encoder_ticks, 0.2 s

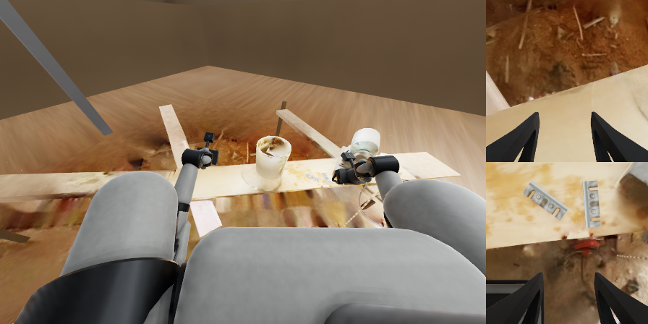R joints 11 39 23 -119 21 78 -22, 471 -416 135, 45 0 -89, -1 -100 0, 46. L joints 5 20 0 -124 9 63 -7, 584 218 186, 75 -10 -66, -19 -98 -7, 46. Torso joints 680. Base. Camera 63 58 679, 69 0 -72, 0 -100 0
2168,2490,2315,699,2282,2937,1794,46,2109,2273,2051,634,2154,2763,1964,46,680,0,0,2048

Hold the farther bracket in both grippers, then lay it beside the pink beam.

2168,2490,2315,699,2282,2937,1794,46,2109,2273,2051,634,2154,2763,1965,46,680,10,-2,2052
